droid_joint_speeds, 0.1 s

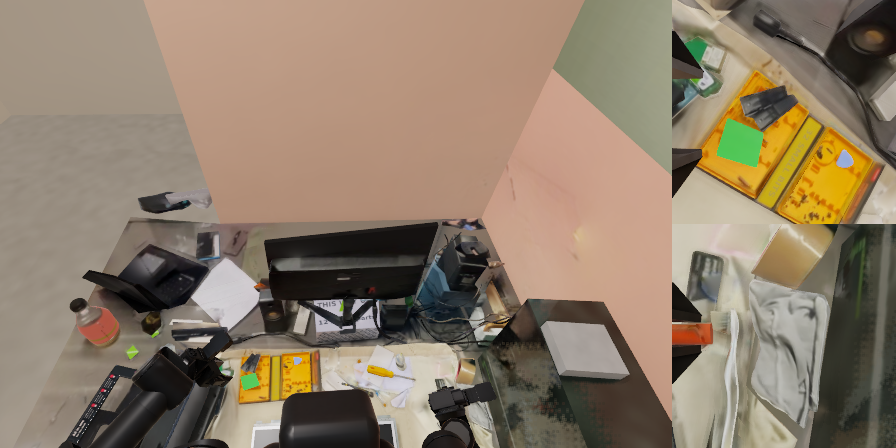R joints 35 -32 -4 -129 -97 -12 -82, 243 -401 65, 19 -33 -92, -98 -16 -14, 17. L joints 13 66 2 -131 22 65 -42, 344 322 137, 23 -30 -92, -79 -61 0, 54. Camera -58 -2 1253, 68 -4 -73, -4 -100 2

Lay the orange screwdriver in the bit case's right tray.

[0.00, 0.00, 0.00, 0.01, 0.00, 0.00, 0.00, 1.00, 0.00, 0.00, 0.00, 0.00, 0.00, 0.00, 0.00, 0.49]
